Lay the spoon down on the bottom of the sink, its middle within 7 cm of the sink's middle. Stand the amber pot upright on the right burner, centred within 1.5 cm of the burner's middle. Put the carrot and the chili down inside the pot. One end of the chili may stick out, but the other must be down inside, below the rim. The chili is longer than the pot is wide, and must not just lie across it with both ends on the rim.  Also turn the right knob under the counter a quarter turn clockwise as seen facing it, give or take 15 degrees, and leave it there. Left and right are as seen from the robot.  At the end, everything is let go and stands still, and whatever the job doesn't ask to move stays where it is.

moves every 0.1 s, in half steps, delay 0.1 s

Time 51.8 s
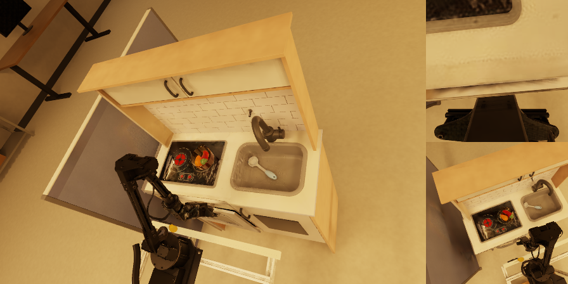C548 R395703325511594533407498537000

R502500503
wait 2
R506498501503504500500
R510494500503506500500
R510486487498510501500
R509478475494514502500
R501466476496508501500
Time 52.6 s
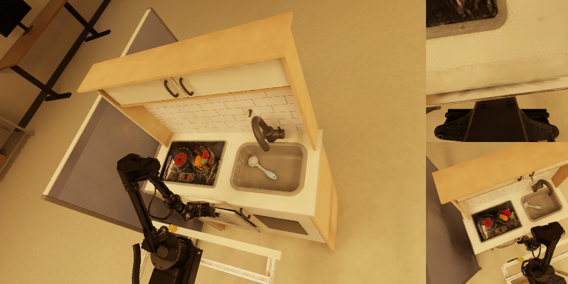C548 R398702325513594533409498542000

R497456480
R494456482
R493458485
R493460488500500500540
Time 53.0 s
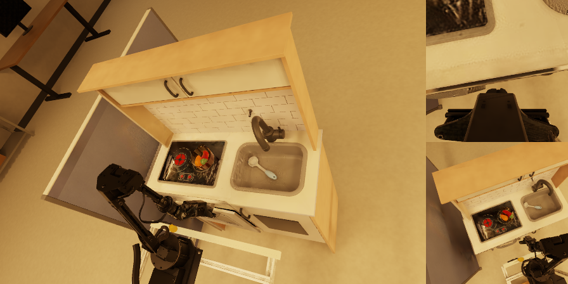C548 R398695323514594532411498545000

R493460488500500500540
R493462488500500500538
R493464488500500500518
R493466491500498500506
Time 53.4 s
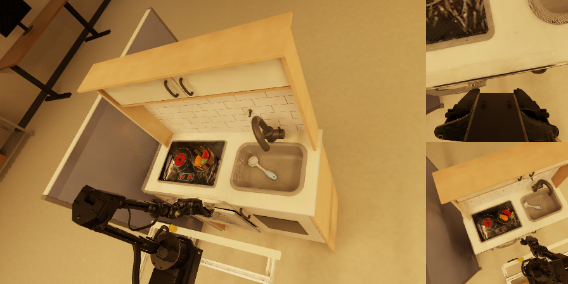C548 R398687322514594532411498545045

R494464492
R496462495
R497460500504500499500
R497462500
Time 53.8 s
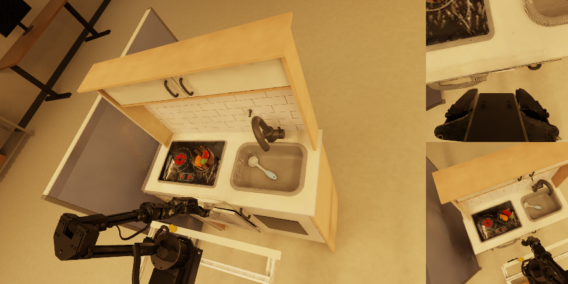C548 R398681320514594531411498545048

R498464497
R495474494
R495484494
R494494492
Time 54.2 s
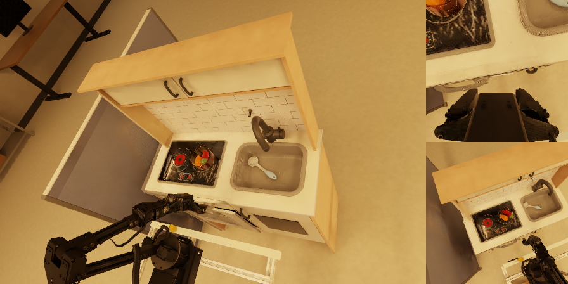C548 R398675321514593533411498545048

R494500492
R494502492
R495502494
R494502492
R494502492
R495502494
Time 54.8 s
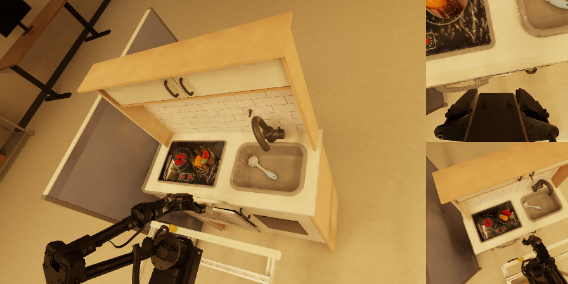C548 R398674321515593533411498545048

R496502495
R498500497
hold
hold
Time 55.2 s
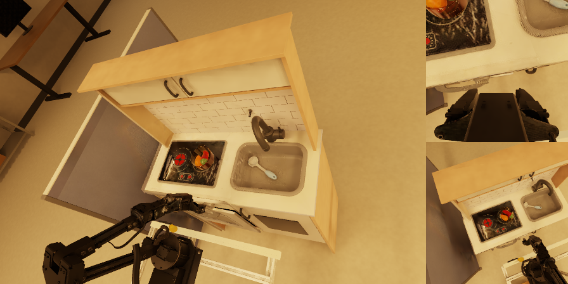C548 R398674321515593533411498545048

hold
hold
hold
hold
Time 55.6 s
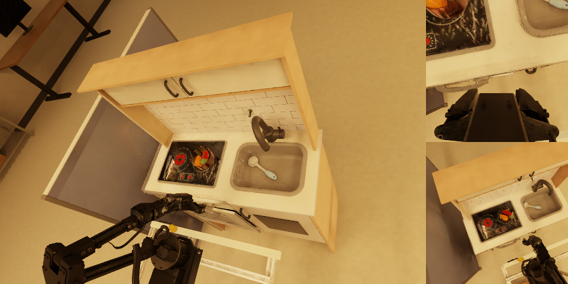C548 R398673321515593533411498545048

hold
hold
hold
hold
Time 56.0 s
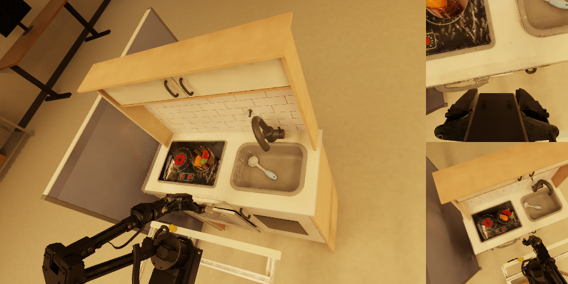C548 R398674321515593533411498545048

hold
hold
hold
hold
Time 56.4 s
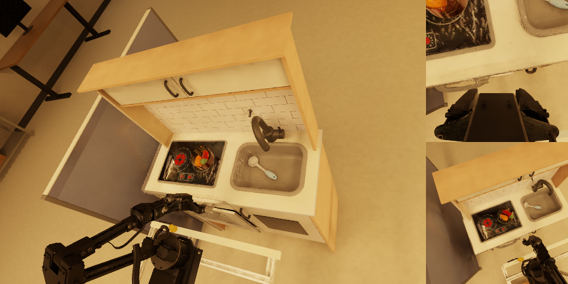C548 R398674321515593533411498545048

done
